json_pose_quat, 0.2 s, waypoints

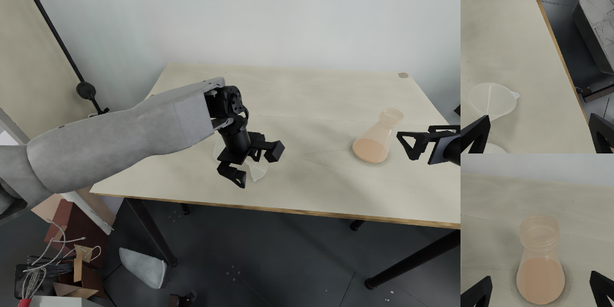R 580 -402 166, 92 20 -34, 21 -98 -1, 89. L 520 20 93, -11 -30 -95, -87 49 -5, 90. Camera 161 66 560, 67 0 -74, 0 -100 -1
{"right": {"position": [0.580, -0.402, 0.166], "rotation": [0.064, -0.814, -0.081, -0.572], "gripper": 0.089}, "left": {"position": [0.520, 0.020, 0.093], "rotation": [0.125, 0.495, -0.853, 0.104], "gripper": 0.090}}

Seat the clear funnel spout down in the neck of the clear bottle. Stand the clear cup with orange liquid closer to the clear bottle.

{"right": {"position": [0.579, -0.400, 0.164], "rotation": [0.058, -0.816, -0.084, -0.569]}, "left": {"position": [0.556, -0.010, 0.103], "rotation": [0.031, 0.365, -0.930, 0.025], "gripper": 0.088}}
